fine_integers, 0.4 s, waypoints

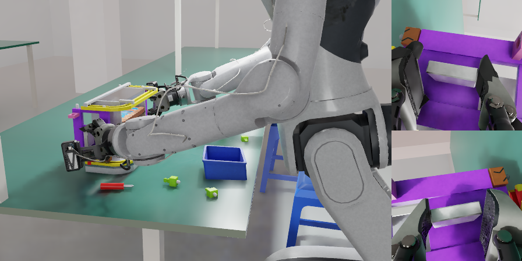R 536 -158 101, 83 51 -22, -19 -12 -97, 45. L 526 184 101, 86 -47 -22, 20 -9 98, 45. Camera -28 1159 452, 25 -92 -29, -97 -26 0
53594,-15846,10130,-16197,9044,-7163,4511,52629,18429,10125,15888,9587,7502,4478

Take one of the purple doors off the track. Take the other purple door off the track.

55019,-16070,10325,-16129,9122,-7250,0,53915,18537,10221,15854,9594,7498,0
